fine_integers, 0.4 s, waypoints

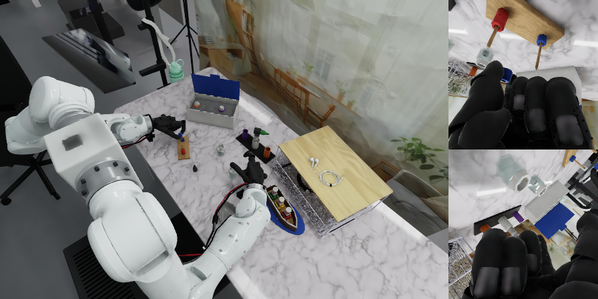R 425 -38 141, -13 98 -14, -98 -11 14, 57, tips -15 -110 196, 8 -171 202, 11 -119 114, 15 -111 103, 21 -115 96. L 327 264 113, 30 -58 -76, 89 46 -1, 15, tips -22 143 198, -17 156 197, -11 118 119, -7 114 105, 2 117 92. Camera 42 -428 964, 37 47 -80, 79 -61 0
42508,-3786,14085,-13447,13625,13233,5688,-1495,-11045,19635,752,-17104,20186,1061,-11912,11354,1487,-11087,10294,2078,-11466,9613,32672,26399,11306,12901,21375,-4874,1543,-2171,14271,19805,-1653,15601,19713,-1117,11803,11893,-718,11439,10524,195,11721,9211

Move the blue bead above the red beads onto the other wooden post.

41698,-4426,17508,-10696,13829,13803,5998,-1487,-11046,19635,757,-17096,20183,1059,-11912,11353,1469,-11096,10278,2074,-11468,9608,34912,30464,9949,12940,21416,-4759,0,-2176,14276,19804,-1654,15602,19714,-1118,11804,11892,-719,11440,10522,188,11730,9201
